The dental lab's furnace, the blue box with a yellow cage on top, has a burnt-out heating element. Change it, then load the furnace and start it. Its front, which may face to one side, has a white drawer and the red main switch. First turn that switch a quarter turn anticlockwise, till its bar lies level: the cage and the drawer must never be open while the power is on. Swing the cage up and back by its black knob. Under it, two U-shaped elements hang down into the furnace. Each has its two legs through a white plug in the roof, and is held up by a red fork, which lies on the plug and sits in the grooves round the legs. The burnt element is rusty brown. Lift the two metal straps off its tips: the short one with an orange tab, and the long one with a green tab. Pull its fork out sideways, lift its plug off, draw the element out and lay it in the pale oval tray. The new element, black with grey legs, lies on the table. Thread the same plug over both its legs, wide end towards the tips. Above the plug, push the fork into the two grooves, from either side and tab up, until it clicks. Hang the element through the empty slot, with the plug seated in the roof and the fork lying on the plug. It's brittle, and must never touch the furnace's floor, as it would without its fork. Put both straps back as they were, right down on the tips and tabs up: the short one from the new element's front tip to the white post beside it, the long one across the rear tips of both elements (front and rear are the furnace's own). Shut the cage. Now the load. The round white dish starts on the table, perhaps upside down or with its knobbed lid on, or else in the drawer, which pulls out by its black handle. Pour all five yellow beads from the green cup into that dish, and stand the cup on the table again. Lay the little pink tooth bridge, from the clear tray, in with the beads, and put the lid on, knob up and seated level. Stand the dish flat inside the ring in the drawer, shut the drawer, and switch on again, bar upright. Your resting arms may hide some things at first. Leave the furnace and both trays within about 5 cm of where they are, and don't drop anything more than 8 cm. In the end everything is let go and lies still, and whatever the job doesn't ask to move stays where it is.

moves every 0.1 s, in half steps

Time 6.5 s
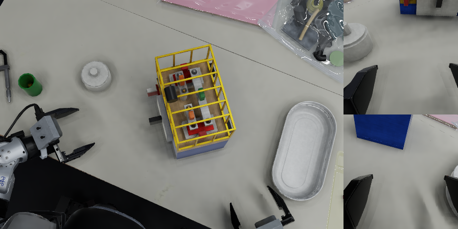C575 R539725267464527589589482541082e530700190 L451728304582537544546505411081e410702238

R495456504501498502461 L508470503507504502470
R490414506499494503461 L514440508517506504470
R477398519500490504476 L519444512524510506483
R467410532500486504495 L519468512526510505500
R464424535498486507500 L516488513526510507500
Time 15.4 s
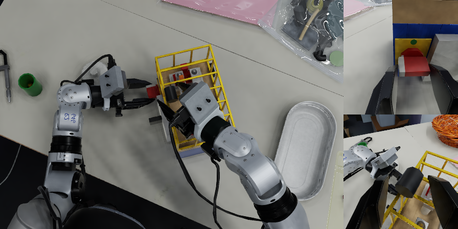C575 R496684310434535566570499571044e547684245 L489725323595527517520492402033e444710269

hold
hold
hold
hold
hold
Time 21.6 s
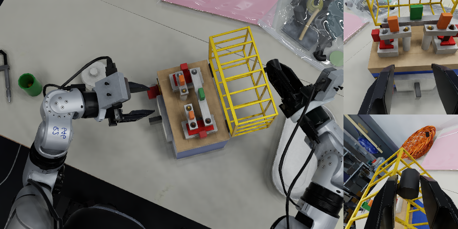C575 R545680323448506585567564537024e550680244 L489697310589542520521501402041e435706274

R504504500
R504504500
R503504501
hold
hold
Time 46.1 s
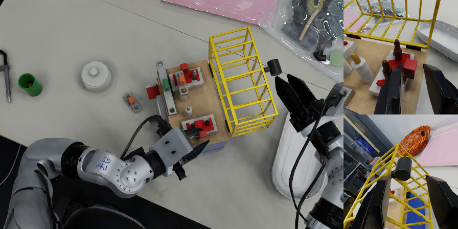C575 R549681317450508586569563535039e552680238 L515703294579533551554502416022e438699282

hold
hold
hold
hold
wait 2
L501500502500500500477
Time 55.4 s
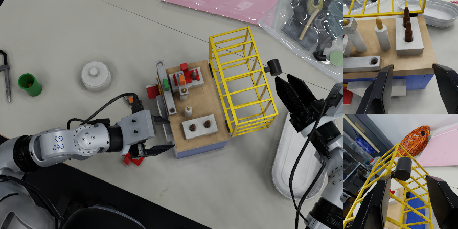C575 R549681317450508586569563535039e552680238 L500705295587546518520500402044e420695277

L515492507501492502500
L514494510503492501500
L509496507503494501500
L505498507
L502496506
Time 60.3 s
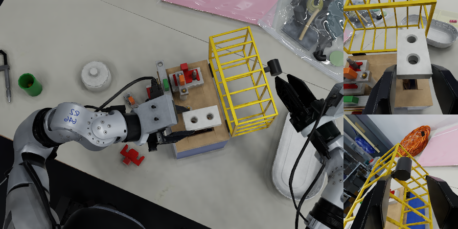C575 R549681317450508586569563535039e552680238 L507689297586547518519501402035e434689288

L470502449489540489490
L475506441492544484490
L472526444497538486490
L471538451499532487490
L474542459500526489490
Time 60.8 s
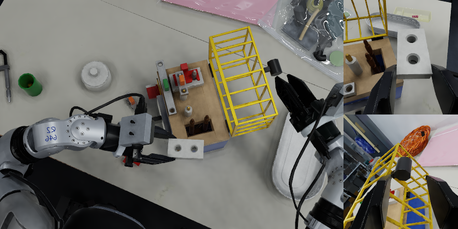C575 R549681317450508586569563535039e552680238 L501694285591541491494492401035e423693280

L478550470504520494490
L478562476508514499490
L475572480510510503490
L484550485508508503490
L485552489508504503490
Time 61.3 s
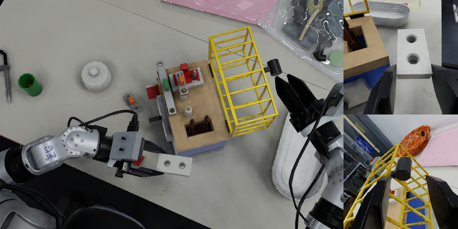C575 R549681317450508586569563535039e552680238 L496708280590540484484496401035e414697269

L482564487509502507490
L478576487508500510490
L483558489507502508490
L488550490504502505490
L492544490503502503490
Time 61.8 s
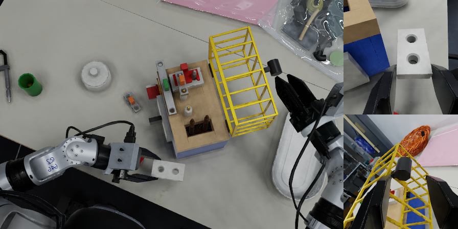C575 R549681317450508586569563535039e552680238 L493719279589545486485500401035e411698264

L492542490
L494534490501500504490
L496528489
L498520488
L496518491
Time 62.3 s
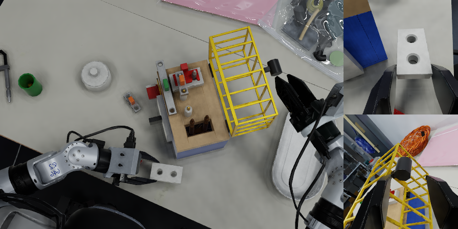C575 R549681317450508586569563535039e552680238 L492726278588547488485503401035e411699261

L496520491
L498522490
L498522490
L498518490
L498510490
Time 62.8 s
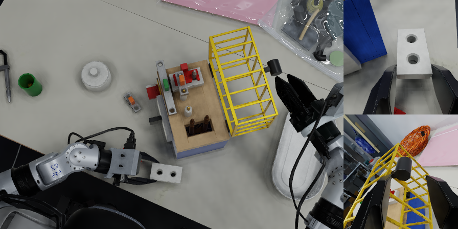C575 R549681317450508586569563535039e552680238 L491729279588547489486503401035e412700260

L500506489
L499504487
L498504490
L498504490
L499502492
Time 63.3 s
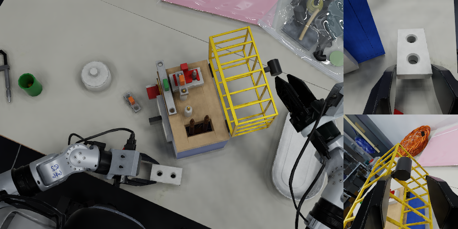C575 R549681317450508586569563535039e552680238 L491730278588547488485502401035e412700260

L500502494
hold
hold
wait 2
R494486479499500498517 L500500500500500500516
R490472457499500498517 L500500500500500500516
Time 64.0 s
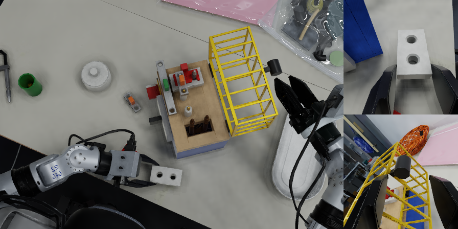C575 R549681315451510587570563533051e553681237 L491730278588547487485502401042e411700260

R467452459508504488509 L500500500500500500513
R449438479519508478500
R430436490523510470500 L477488502
R426444492525510469500 L455476506
R445460491517506478500 L460474509
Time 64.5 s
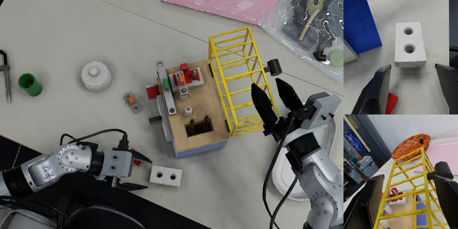C575 R538670311458508590582545535055e553686231 L486729278587548487485501401050e409697259

R444474489514504480500 L484478508
R437484487510504477500 L498488505
R430488486510504477500 L499496503
R427498483509502473500
R424510480506500472500
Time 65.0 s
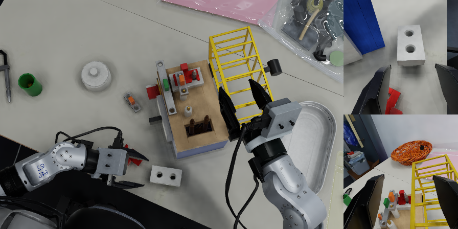C575 R524667308461509592590525535055e551689232 L485727278587547487485502401050e407696258

R430510480505498474500e486516518
R434524478501500474500e485518516
R439540474497502469500
R453540477496504474500
R469554480492508479500
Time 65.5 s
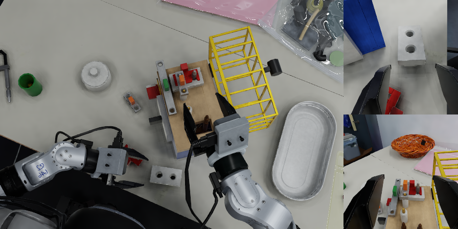C575 R511671303464515592593507536055e549691234 L485727278588547487485502401050e407696258

R484570480487514482500
R490578480484516485500
R514566475489512489500
R535556469493508494500
R535554478499506496500
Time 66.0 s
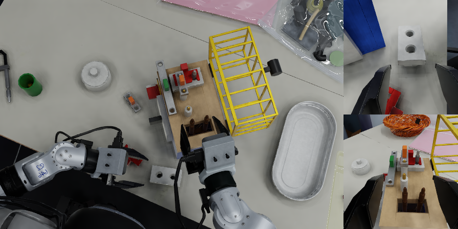C575 R511688296472528592596502528055e547696226 L485727278588547487485502401050e407696258

R522546491504504499500
R511542500506504498500
R507528502
R501524502
R500528500
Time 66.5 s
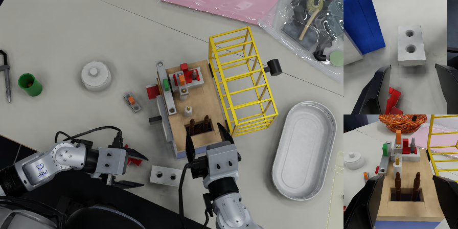C575 R513694296474526593596500527055e544700218 L485727278588547487485502401050e407696258

R502534499
R503530501e498500479
R500524500e501498485
R499524498
R501524497
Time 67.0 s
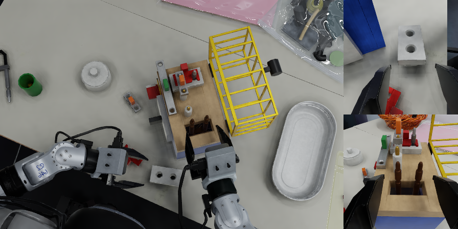C575 R513699296474526593596500527055e544701215 L485727278588547487485502401050e407696258

R502526499
R502520499
R500514500
R499510498
R499508498
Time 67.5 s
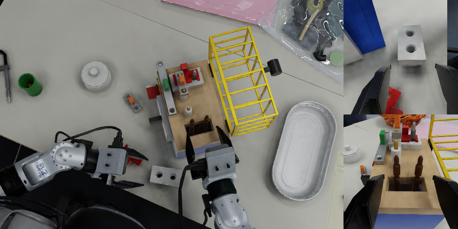C575 R514701296475526593596499526055e543701214 L485727278588547487485502401050e407696258

R499508498
R499508496
R499506498
hold
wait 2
R497504510
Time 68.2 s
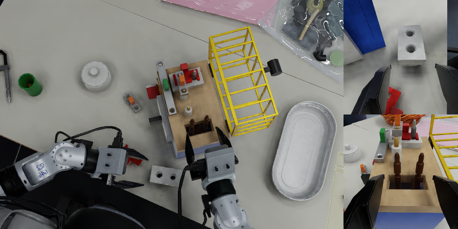C575 R513702296475526593596500526055e543702214 L485727278588547487485502401050e407696258

R496506519
R498506522502500499500
R499506520
R498506518
R496502519
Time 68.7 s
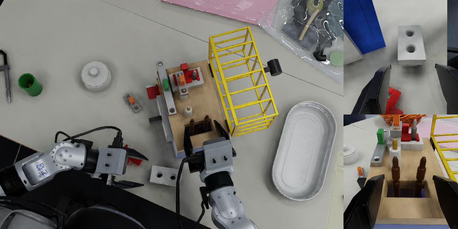C575 R513704300475526593597500526055e542703217 L485727278588547487485502401050e407696258

R496502517
R496502517
R499504513
R501502508
hold
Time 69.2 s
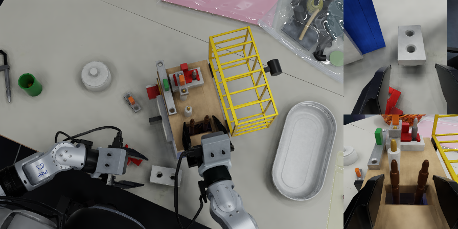C575 R512705302475526593597500526055e541704220 L485727278588547487485502401050e407696258

R499494503
R499494503
R499494503
hold
hold
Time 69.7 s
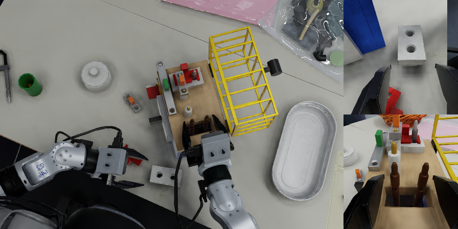C575 R512704303475526593596499526055e541703220 L485727278588547487485502401050e407695258

hold
hold
R500500500500500500460 L476500516500486500506
R500500500502500499460 L453502529500470500506
R500500500502500499460 L438500541500458500500
R500500500500500500461 L441494546503456497500
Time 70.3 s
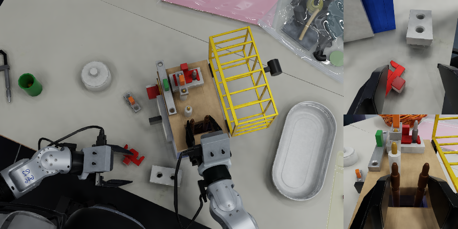C575 R512704303475526593596499526039e541703220 L478728281588548499499499400055e403692253

R500500500500500500461 L439492549503456497500
R500500500500500500461 L439492547504456499500
R501482491509498501490 L437492548504456499500
R502462482517496504490 L436494546504456499500
R501432485516494502490 L436494546504454499500
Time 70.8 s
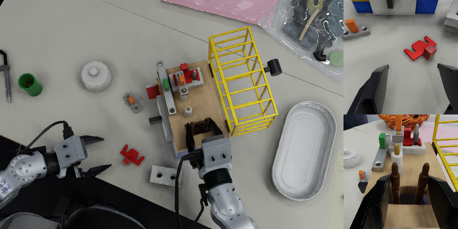C575 R512703301473523594596500527039e541703218 L464728290583548528532500405055e400687243

R502412495511494500490 L435496542502456499500
R499438496504494500490 L456496530502470499500
R500444496500492500490 L454498530502470499500
R503436497498490501490 L448500531502466499500
R502444499498490501490 L454502524500470500500
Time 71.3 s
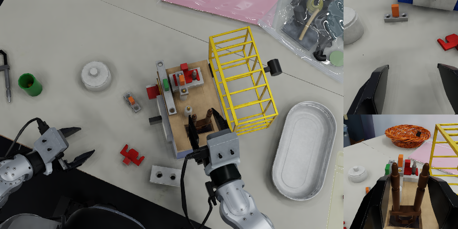C575 R512685301467517593594498534039e547697224 L451728298572547551558500418055e400685237

R501446497496490501490 L452500525500470500500
R504438499496490501490 L444500528500464500500
R506446500498494501490e526452522 L451502523498470501500
R503480490489490489490e526450507 L447504524498468501500
R501500485483484479490 L438506528499462503500
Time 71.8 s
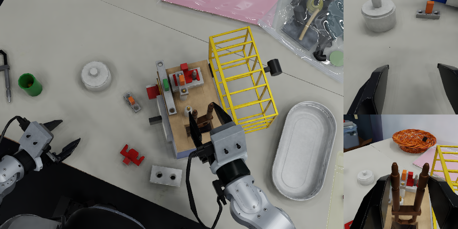C575 R511675300460521589591494542040e552688230 L441727303559547566575500433055e400685234

R497506480480478471490 L425506533499456503500
R496514478478478470490 L420506533499454503500
R502516478479478467490 L419506533498454501500
R504516477482478469490 L419506533498452501500
R510518475483478468490 L419506535498452501500
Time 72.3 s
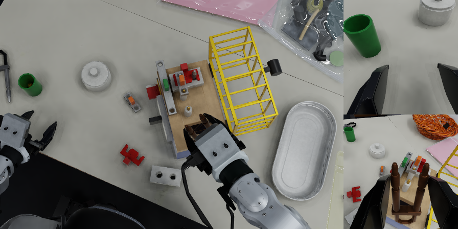C575 R508677294451541577578481560040e556677231 L427728310537547580591500458055e401687232

R513516478487480466490 L420506533499454503500
R518518480489480466490 L419506533499454503500
R520518480491478465490 L419508535499454503500
R524520480493478464490 L419508535498452501500
R524518480495478464490 L419510535498452501500
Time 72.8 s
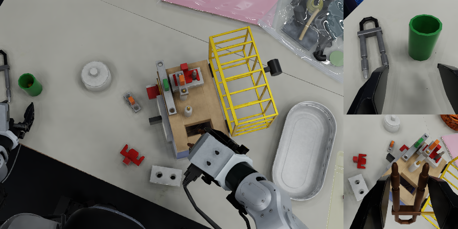C575 R510682287450562561555469577040e557669229 L410729320505546589600500494055e403692236

R525520482497476465490 L419510535498452501500
R528520483498474467490 L420512537496452501500
R531522486500474466490 L443510520496468501500
R534526487500474466490 L467510504496484501500
R538528488500474466490 L483504496499494503500
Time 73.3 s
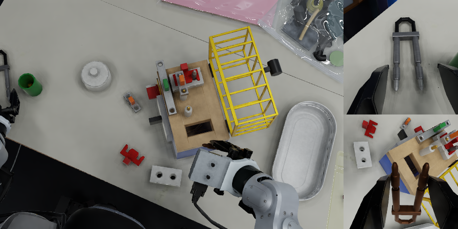C575 R514688282456576548527461588040e557664223 L400731325485547587598500517055e405696242

R541530491501472468490 L490500497
R547528495502472467490 L493498498
R550530496504472466490 L493498498
R555530498504472466490 L496498500
R559532499505472468490
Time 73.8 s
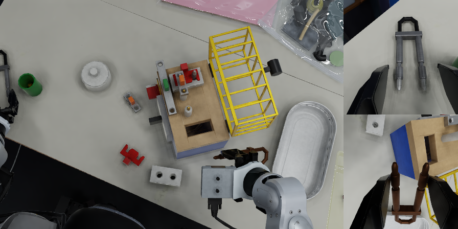C575 R522697279464585538495458590040e557663219 L399730325484547587598500519055e405696241

R565534501505470468490
R566536500505470468490
R570538503507470467490
R572540504506468470490
R578542507508468471490
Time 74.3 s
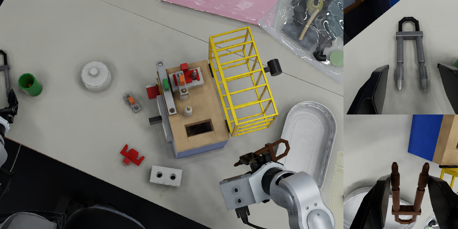C575 R533705278473590533466459585040e557665218 L399730325483547587598500519055e405696241

R582542507509468473490
R560528505506480483490
R560526505508480486490
R567528508511478485490
R563524508510480486490
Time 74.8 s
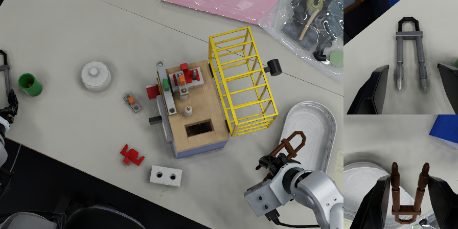C575 R546714279479592533443461572040e557670220 L399730325483547587598500519055e405696241

R567524508513480489490
R574526508515480490490
R573526506514482491490
R558528501510488492490
R540532500507494495490
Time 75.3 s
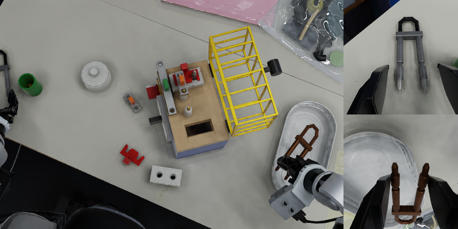C575 R558723280478590537428459556040e556676228 L399730325483547587598500519055e405696241

R532532501507498497490
R529522504507500497490
R523516504505502496490
R515512505503504497490
R510510505504504499490
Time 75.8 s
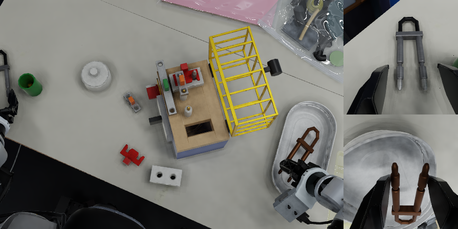C575 R561729280478590538426459554040e555678230 L399730325483547587598500519055e405696241

R510512503
R510512503
R510512503
R510508503
R509504501
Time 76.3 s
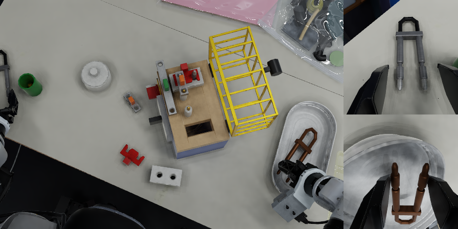C575 R561732280478590538426459554040e555679230 L399730325483547587598500519055e405696241

R509500501e502490495
R507498502e503488497
R506494504
R505490509504504500490
R505490509504504500490
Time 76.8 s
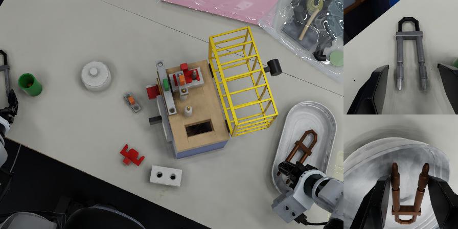C575 R561733280478590538427459554040e555678230 L399730325483547587598500519055e405696241

R507492506
R506494504
R504496500
hold
hold
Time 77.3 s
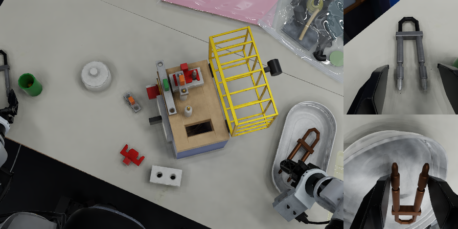C575 R562732280479589540427458555040e555678230 L399730325483547587598500519055e405696242

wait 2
R500500500500500500515 L498502505
R500500500500500500515 L497502508
R500500500500500500513 L494506517
L494510524
R501482497 L495514527
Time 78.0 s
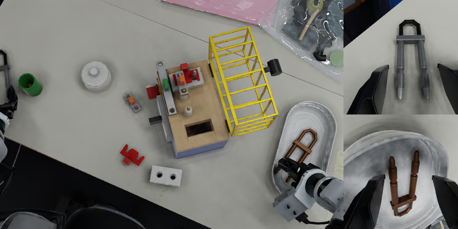C575 R562732280479589540428459555054e556677230 L398731328483547587598500519055e405697244

R502468495 L494516524
R500462496 L494512519
R496474500 L496506512
R496478501 L498504511
R496478501 L499502513
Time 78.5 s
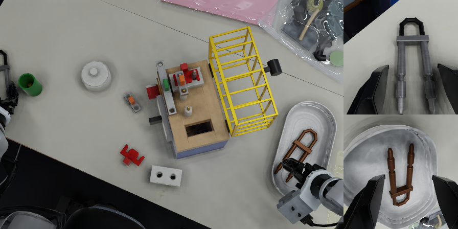C575 R563726279479590539427459555054e556675229 L397734331483548586598500520055e407698248

R498478501 L499502513
R498478501 L498502511
R498480501 L501500513
R500480500 L501500513
R498482501e503480497 L501500513
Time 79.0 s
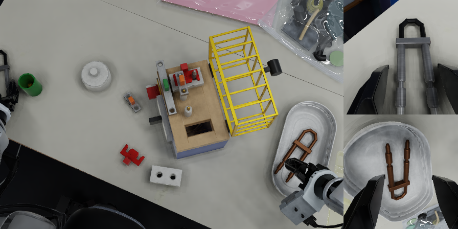C575 R563722279479589540427459555054e557673228 L396735333483548586598500520055e407699250

R498486501e501482497 L499498509
L500498506
R494506500 L502496506
L502496506
L502496506
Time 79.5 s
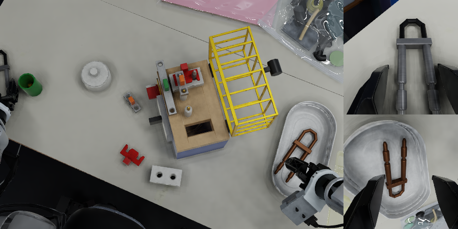C575 R563721279479589540427458555054e557671228 L396735334483548586598500520055e407699251

L502496506
L501496504
L501496504
L501498502
hold
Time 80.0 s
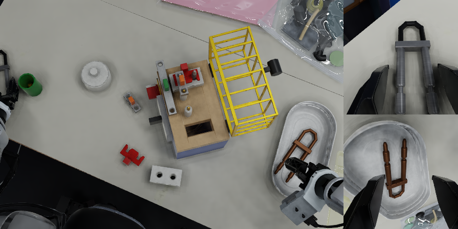C575 R563721279479589540427459554054e557671228 L396735334483547587598500519055e407699251

hold
hold
R471490498492506514500 L500500500498502501460
R442482494485512527500 L500500500498502501460
R444480498490510525500 L499502498498500501460
R439478498489510528500 L501502497500500500461
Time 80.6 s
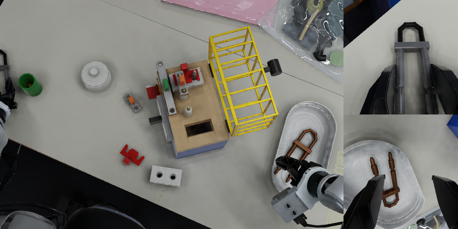C575 R556719278472589535435455561054e557671227 L396735334484547587598501518039e407699251

R432478496484512532500 L501502497500500500461
R443482496487510528500 L502502499500500500461
R439478498488510530500
R433476498485512534500
R444480500489510528500
